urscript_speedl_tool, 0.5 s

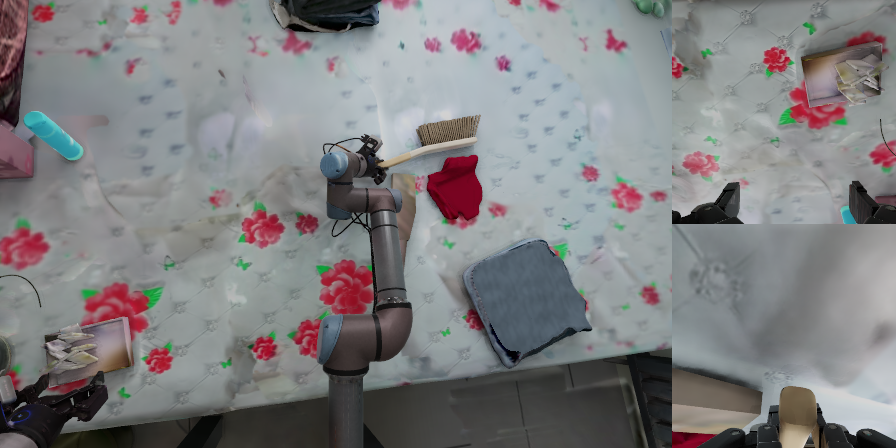R 329 1199 524, 66 68 32, -44 0 90, 27. L -374 816 -98, -2 88 48, -100 -1 -3, 88. Camera 1242, 13 96 25, 99 -14 0

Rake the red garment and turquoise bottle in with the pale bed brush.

speedl(in_tool([0.021, 0.034, 0.011, -0.15, -0.04, -0.14]), a=5) # right
rq_move(255) # right
speedl(in_tool([0.000, 0.000, 0.000, 0.00, 0.00, 0.00]), a=5) # left
rq_move(0) # left
